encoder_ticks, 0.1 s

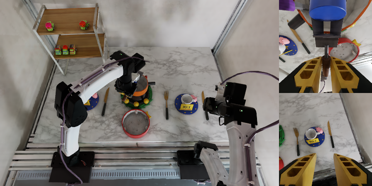R joints -12 46 50 -61 0 -1, 203 -355 198, 53 -13 -84, -23 -97 0, 37. L joints -41 117 111 -85 -1 -16, 284 47 160, -1 1 -100, -43 -90 -1, 16. Camera -109 -6 850, 50 -1 -86, -1 -100 1
1906,2570,2621,1356,2048,2041,37,1578,3376,3308,1081,2040,1861,16

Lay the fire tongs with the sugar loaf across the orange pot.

1906,2570,2621,1356,2048,2041,38,1576,3391,3305,1108,2042,1857,9
